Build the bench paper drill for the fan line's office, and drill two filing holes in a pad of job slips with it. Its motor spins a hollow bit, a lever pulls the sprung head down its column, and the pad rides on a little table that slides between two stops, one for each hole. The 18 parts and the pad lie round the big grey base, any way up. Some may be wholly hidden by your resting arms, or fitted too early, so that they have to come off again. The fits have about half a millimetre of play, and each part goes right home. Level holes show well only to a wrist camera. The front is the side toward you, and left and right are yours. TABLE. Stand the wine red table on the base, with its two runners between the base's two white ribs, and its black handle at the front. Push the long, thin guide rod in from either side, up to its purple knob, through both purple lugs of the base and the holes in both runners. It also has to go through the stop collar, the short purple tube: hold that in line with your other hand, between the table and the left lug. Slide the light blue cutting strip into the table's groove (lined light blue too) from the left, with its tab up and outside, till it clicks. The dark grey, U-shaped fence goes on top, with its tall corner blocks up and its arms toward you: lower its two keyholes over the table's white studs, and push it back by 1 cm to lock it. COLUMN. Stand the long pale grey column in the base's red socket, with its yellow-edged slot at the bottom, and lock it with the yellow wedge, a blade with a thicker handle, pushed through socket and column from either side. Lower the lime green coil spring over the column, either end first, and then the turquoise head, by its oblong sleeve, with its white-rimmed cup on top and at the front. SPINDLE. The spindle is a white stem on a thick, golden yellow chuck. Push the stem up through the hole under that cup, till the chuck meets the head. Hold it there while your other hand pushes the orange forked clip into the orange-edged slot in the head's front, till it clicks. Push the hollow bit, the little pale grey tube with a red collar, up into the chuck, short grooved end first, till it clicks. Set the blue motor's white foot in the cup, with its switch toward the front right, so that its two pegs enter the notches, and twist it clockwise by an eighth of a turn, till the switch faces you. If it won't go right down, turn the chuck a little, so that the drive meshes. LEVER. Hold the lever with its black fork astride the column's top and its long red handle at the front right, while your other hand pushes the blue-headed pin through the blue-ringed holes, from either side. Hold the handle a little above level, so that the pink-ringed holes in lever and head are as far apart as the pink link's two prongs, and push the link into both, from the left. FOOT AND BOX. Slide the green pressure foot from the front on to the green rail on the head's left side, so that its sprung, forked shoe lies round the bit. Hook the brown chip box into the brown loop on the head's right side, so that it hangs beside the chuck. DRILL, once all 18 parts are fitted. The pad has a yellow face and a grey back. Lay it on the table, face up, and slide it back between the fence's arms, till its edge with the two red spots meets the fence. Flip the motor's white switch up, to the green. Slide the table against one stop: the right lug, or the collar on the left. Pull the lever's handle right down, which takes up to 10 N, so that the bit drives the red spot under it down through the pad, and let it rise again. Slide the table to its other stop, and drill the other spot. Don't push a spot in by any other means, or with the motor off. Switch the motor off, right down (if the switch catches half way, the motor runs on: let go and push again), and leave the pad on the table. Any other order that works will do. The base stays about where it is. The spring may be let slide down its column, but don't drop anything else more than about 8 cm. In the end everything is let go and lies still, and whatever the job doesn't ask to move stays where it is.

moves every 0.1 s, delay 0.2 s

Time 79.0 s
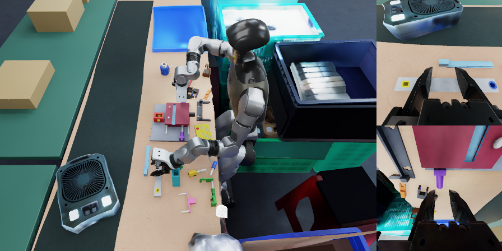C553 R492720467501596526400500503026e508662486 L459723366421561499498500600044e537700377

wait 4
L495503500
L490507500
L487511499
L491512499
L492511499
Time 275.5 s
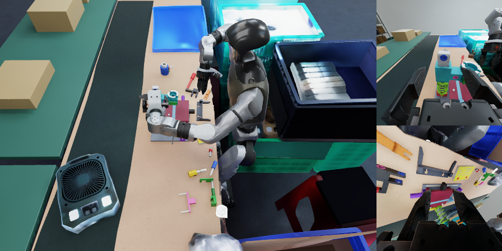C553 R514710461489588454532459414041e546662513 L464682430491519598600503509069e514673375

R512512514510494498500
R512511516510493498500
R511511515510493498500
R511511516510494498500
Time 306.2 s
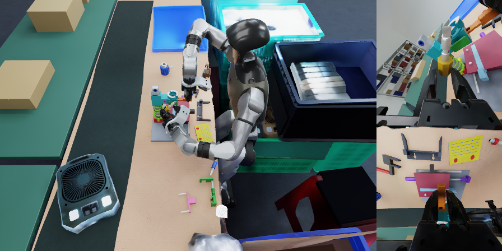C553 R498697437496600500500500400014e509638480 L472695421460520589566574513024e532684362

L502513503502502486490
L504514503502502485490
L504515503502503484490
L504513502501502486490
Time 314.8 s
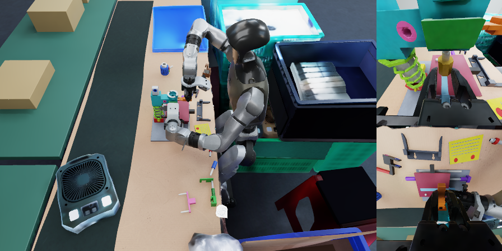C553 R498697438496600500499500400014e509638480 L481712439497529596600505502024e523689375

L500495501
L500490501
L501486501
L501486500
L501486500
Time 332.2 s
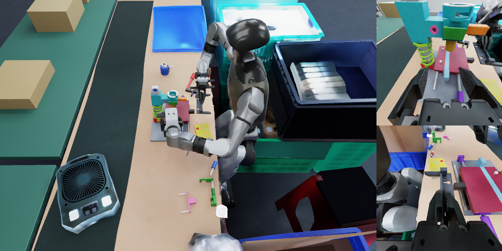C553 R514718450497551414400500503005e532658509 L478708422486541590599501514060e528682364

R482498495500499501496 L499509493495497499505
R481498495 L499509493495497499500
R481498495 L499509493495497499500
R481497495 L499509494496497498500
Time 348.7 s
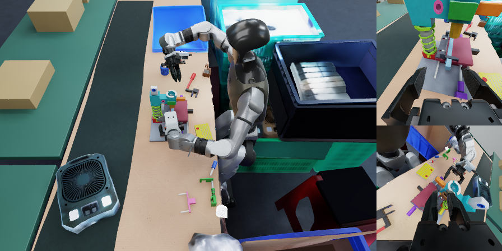C553 R489682449526561426433456440015e517651498 L477713418481549585598501521069e529682363

R515495484502481514505
R514496483501481514500
R514497483501480514500
R514498483502480514500
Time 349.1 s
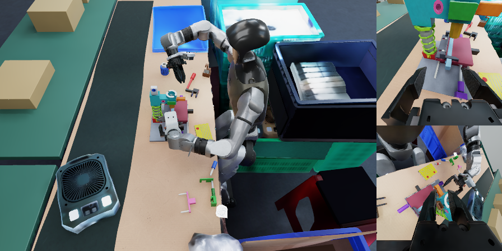C553 R494680444531568433457448427021e515649496 L477713418481549585598501521069e529682363

R514499483502481514500
R514500483502481514500
R514501482501481514505
R514502481501480515505
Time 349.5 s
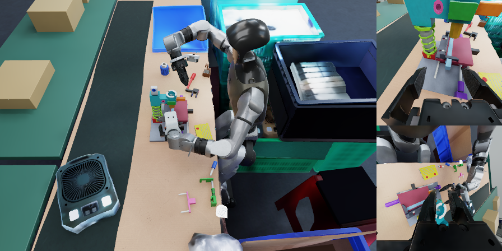C553 R498678438534574442484444419021e513647493 L477713418481549585598501521069e529682363

R514503481501481515500
R513504481501481515500
R513505481501481514500
R513505481501481514500
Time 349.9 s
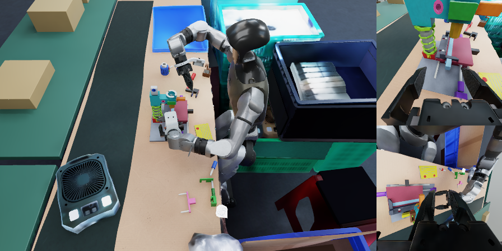C553 R503679432533580450512444418025e510645488 L477713418481549585598501521069e529682363

R513506481501481515505
R512507480501481515505
R512509480501481515500
R511510479501481515500
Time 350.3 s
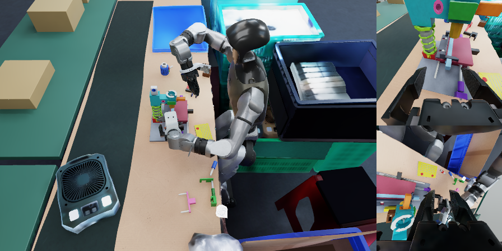C553 R508680425529586458540450423029e508645482 L477713418481549585598501521069e529682363

R511511479501481515500
R511512479501482515500
R511514479501482515505
R510516478501482515505
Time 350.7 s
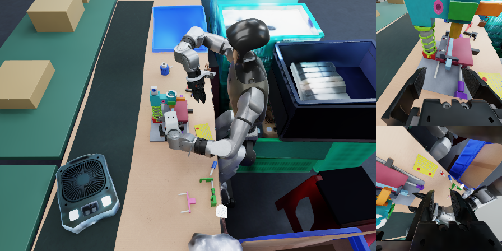C553 R512684417523591466564459435030e505645473 L477713418481549585598501521069e529682363

R509519477500482515500
R509521477500482515500
R508524476500482515500
R509528475500482515500
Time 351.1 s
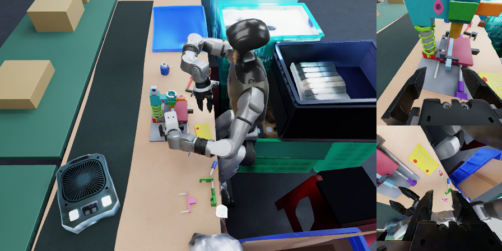C553 R516690409514595471583473452034e504647463 L477713418481549585598501521069e529682363

R506532476500484514500
R505534478499486513500
R502531482499489511500e505527478
R501533485500491509500e507529482
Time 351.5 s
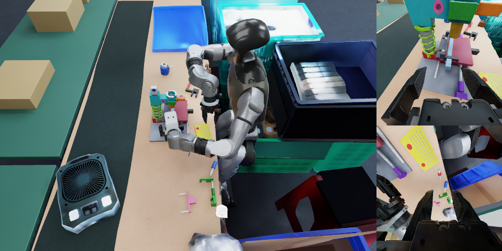C553 R521699402507596474594485469034e505652453 L477713418481549585598501521069e529682363

R500532486500493508500
R499529488500494507500
R499524491500495506500
R499521494500496504500
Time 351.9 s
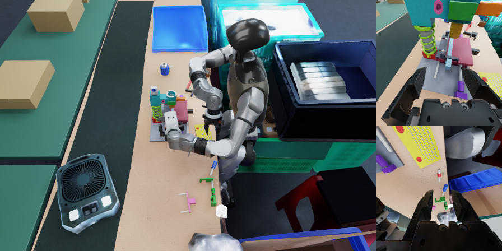C553 R522710397501597474598493479034e508661446 L477713418481549585598501521069e529682363

R500519496500497503500
R501516497500497502500
R501513497500497502500
R502511497500497502500
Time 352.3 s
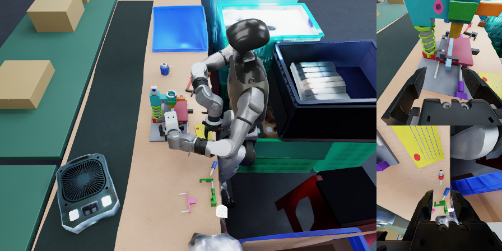C553 R522717394498597474598497483034e510665444 L477713418481549585598501521069e529682363

R502510497
R503510498
R503509498
R503509498
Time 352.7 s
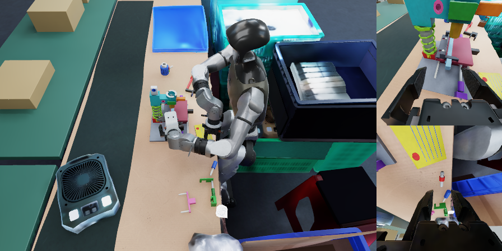C553 R521720394497597475599499484034e510667443 L477713418481549585598501521069e529682363

R503507498
R503505498
R504503498
R504503499
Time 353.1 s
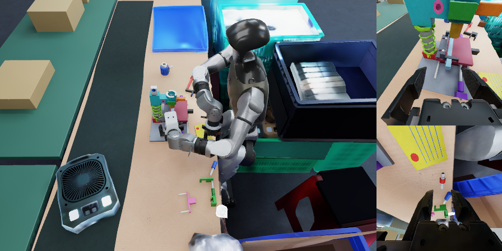C553 R521722394497597475599499484034e511668443 L477713418481549585598501521069e529682363

R504503499
R504502499
R503501499
R502501499
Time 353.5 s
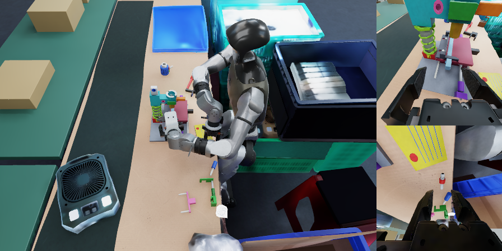C553 R522723393497597475599499484034e511668442 L477713418481549585598501521069e529682363

hold
hold
hold
hold
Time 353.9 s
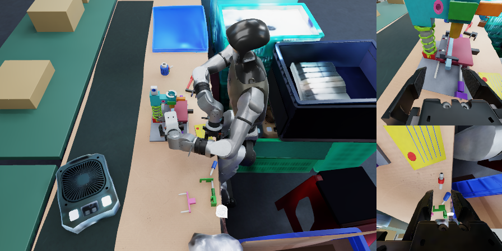C553 R522723393497597474599499485034e511669442 L477713418481549585598501521069e529682363

R500510497
R499519494500501500500
R497522494
R496518495
R496516496
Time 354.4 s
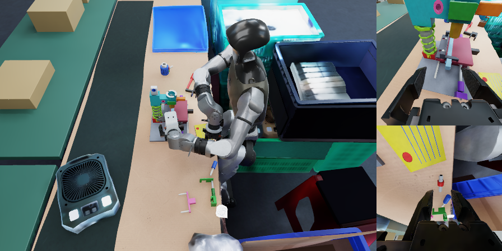C553 R522728392498597475599498484034e513670441 L477713418481549585598501521069e529682363

R497515496
R497510497
R497505499
R498501500
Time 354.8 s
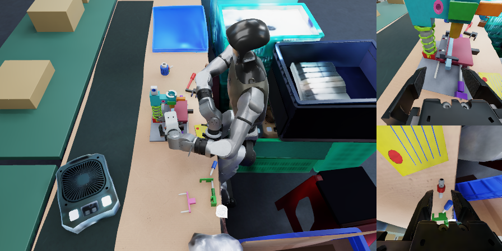C553 R522733390497597475599499484034e514672440 L477713418481549585598501521069e529682363

hold
R499500500500500500466
R499500500500500500466
R499500500500500501480
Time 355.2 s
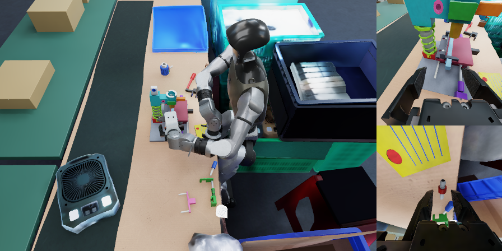C553 R522733390497597475599499484020e515673439 L477713418481549585598501521069e529682363

R498500500500500501486
R499500500500500500486
R500500500500500500486
R499493501
R499485503
R503479502
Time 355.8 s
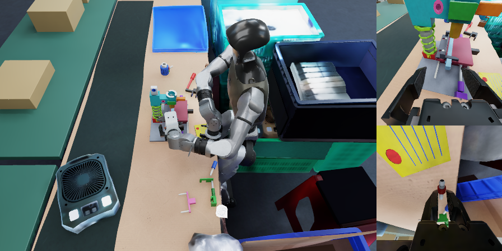C553 R521733390495597475599501484015e514672440 L477713418481549585598501521069e529682363

R504478503
R505485502
R505492501
R504497500
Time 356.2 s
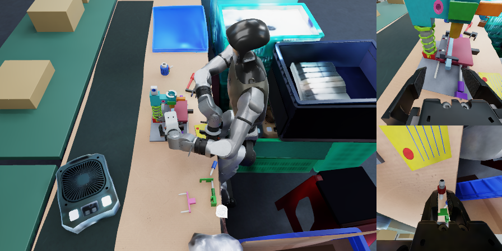C553 R521727391495597475599501484015e513670440 L477713418481549585598501521069e529682363

R503498499
R503498499
R503498499
R502498500
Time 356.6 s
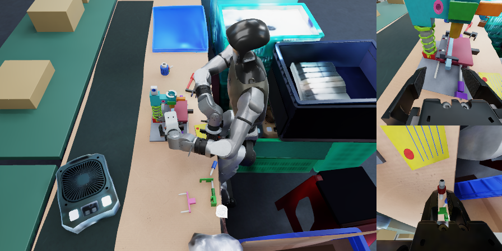C553 R521726391496597475599500484015e513670441 L477713418481549585598501521069e529682363

hold
hold
hold
hold
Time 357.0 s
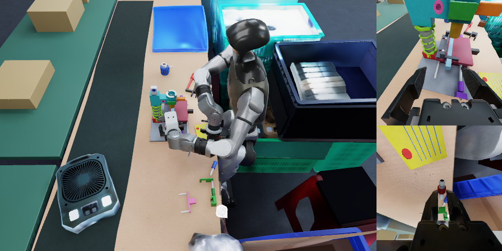C553 R522726391497597474599499485015e513670441 L477713418481549585598501521069e529681363

L501500494
L503500489499499501500
L504500484498499502500
L505499484498499502500
L505498486498500502500
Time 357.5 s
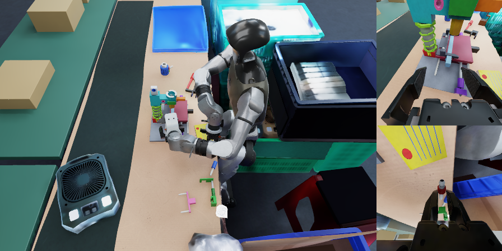C553 R522726391497597474599499484015e513670441 L478714414480551584597501523069e531681361

L505498486498500502500
L504499486498500502500
L505500486498500503500
L505501486498499503500
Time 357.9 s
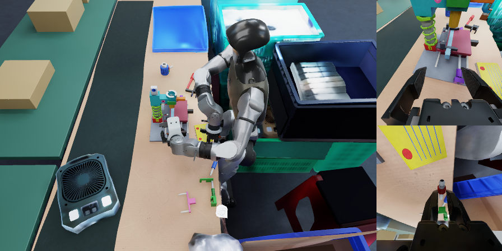C553 R522726391497597474599499484015e513670441 L480714409478553582597504523069e534679359

L505502485498499503500
L504502485498499503500
L504502484497499503500
L503502486497499502500
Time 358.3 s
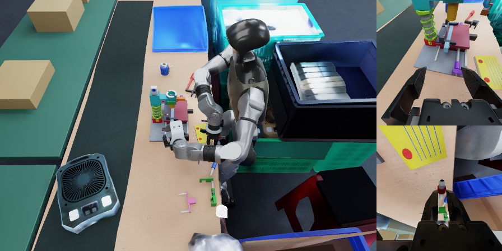C553 R522726391497597474599499484015e513670441 L482715404477554581597507524069e537678357

L503502487497499502500
L504503486497499502500
L504504483497499502500
L504504483497499502500
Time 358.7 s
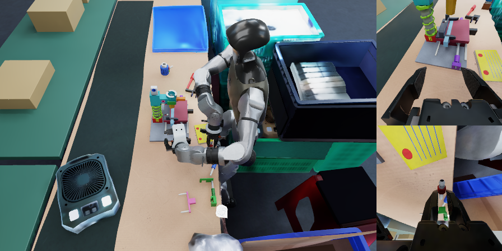C553 R522726391497597474599499484015e513670441 L484716399475557578597510524069e539677355

L503504483497498502500
L504504484497498502500
L503503486497499502500
L501502490498499502500
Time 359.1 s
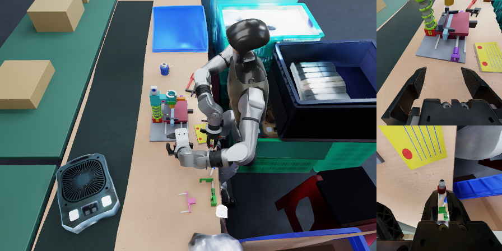C553 R522726391497597474599499484014e513670441 L485717395473559576596512524069e541676354

L501502490498499501500
L502503489498498501500
L503503488497498501500
L502503489497499501500
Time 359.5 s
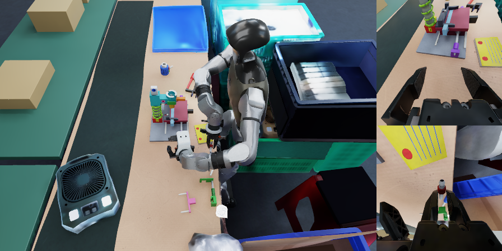C553 R522726391497597474599499484014e513670441 L486718391472560575596515524069e543675354

L501502490e505503500
L502502491498499501500e505504500
L501502492
L501501492
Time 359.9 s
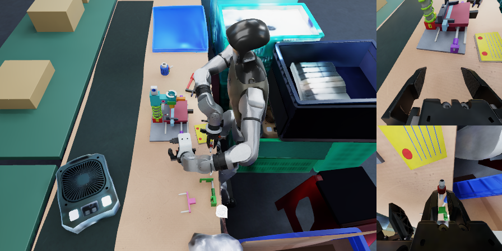C553 R522726391497597474599499484014e513670441 L487719389471561573596516524069e544675353

L501501493499499501500
L502503492
L502503492498499501500
L501502491
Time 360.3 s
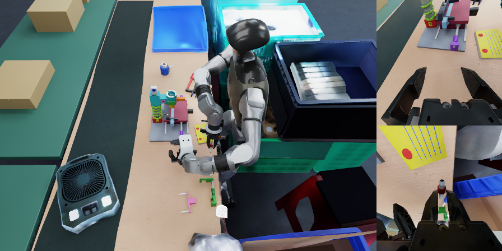C553 R522726391497597474599499484014e513670441 L488719387470562573595517525069e545676353

L502502492498499501500
L502502491
L502503491498498500500
L501502491
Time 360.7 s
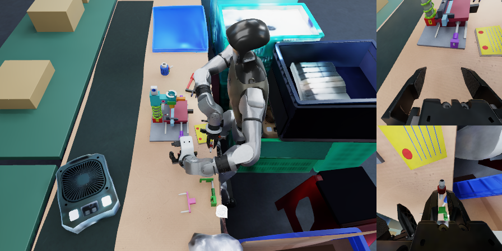C553 R522726391497597474599499484014e513670441 L488720385469562572595519524069e546676353

L501502493
L501501495
L501501496
L501501496
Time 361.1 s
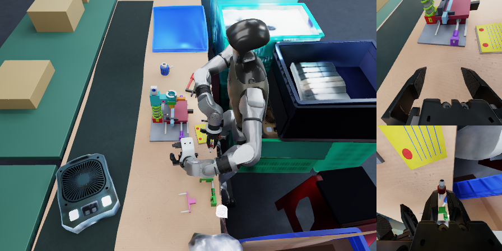C553 R522726391497597474599499484014e513670441 L489720384468563571595520525069e546676353

L501501497
L500501497
L500501497
L500500498
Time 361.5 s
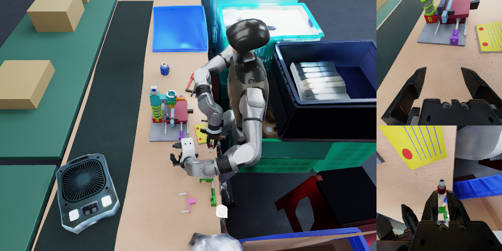C553 R522726391497597474599499484014e513670441 L489720384468563571595519525069e546675353

hold
hold
hold
hold
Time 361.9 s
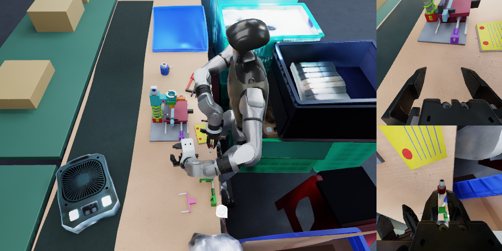C553 R522726391497597474599499484014e513670441 L489721383468564570595519526069e546675353

R501500499499501500490e500501500
R503497495497502498490e500501501
R507494491494504495490e499502502
R510489486491507491490e499503504
R512484481488509488490e498504505
R513478476486512485490e498505506
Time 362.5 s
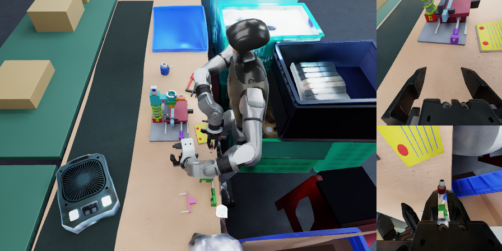C553 R523724389500595469598494481014e512670442 L489720383468564570595519526069e546675353

R512472473483515482490e498506507
R509465471481517480490e497506509
R505458471480519478490e497507510
R501451472479521476490e497507511
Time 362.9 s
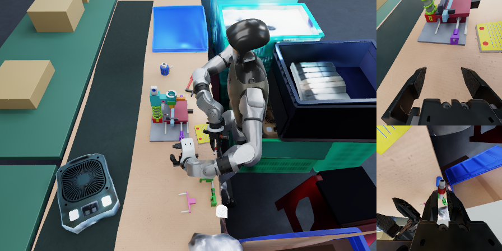C553 R527715381510587451590471467014e511672444 L489720383468563570595519526069e546675353

R494445475478524473490e497508512
R486441479477526471490e497509514
R478439484477527470490e498510514
R470438491478528469490e499510514
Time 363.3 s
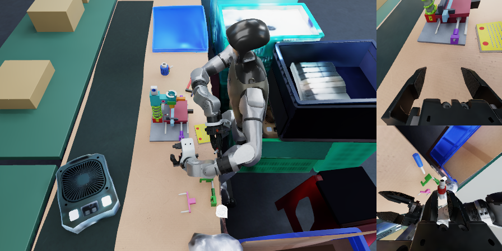C553 R525701373516570431569442457014e510674448 L489720383468563570595519526069e546675353

R463439498479528468490e499510514
R457442507480528466490e500510515
R452447516480528465490e500510517
R450454525481527465490e501511518
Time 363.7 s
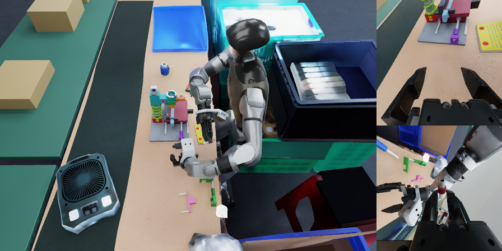C553 R512679371508542410520410460014e510679454 L489720383468563570595519526069e546675353

R450461532482526465490e502510518
R451468538484524465490e503510518
R454476543485523466490e504510518
R459483546486521466490e505510518
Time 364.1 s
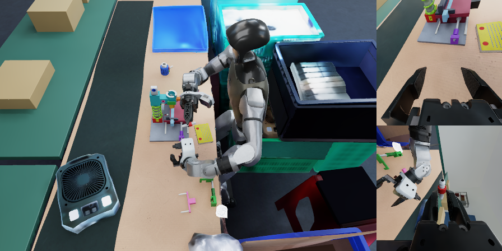C553 R493666381489523403468407482014e510682461 L489720383468563570595519526069e546675353

R465490549487519467490e506510518
R472496549487517468490e506509518
R478501548488515470490e507509518
R485504546490513472490e507508517
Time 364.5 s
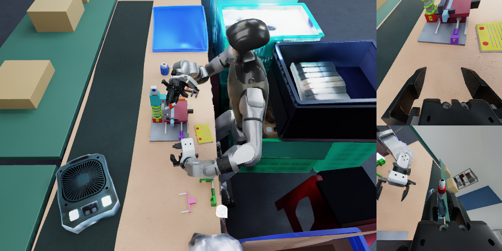C553 R478662398471516405431428509014e512686468 L489720383468563570595519526069e546675353

R490507543491511473490e507506516
R496509541492510475490e508506516
R501511537493509477490e509506516
R504512533494507479490e508505515
